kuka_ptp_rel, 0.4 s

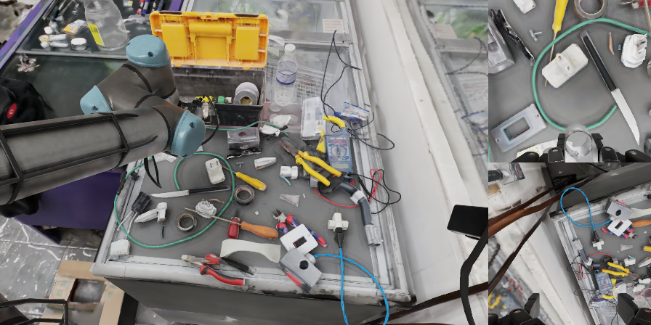R joints 77 -125 111 -104 -83 -12, 378 -223 427, 48 1 -88, -1 100 1, 88. L joints 82 -76 112 -126 -90 -102, 535 361 90, 0 0 -100, -100 -6 0, 32. Camera 145 -6 768, 51 22 -83, 40 -92 0

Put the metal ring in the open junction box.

L: PTP_REL {A1 -3.10, A2 6.00, A3 -9.96, A4 3.75, A5 -0.06, A6 22.40}
L: GRIP(0.2)
